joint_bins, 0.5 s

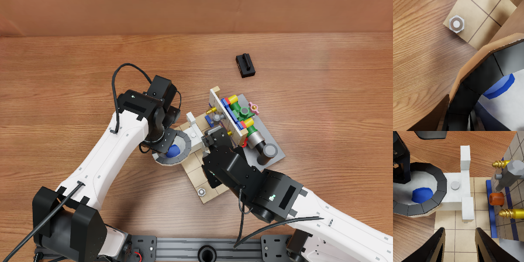R joints 56 66 51 -32 18 20, 229 -5 200, 61 35 -71, 49 -87 -1, 32. L joints -21 93 77 -72 0 3, 269 138 147, 2 -1 -100, -44 -90 0, 19. Camera 25 33 888, 36 0 -93, 0 -100 0

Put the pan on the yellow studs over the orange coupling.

128 128 128 128 128 128 91 122 137 135 132 129 125 0
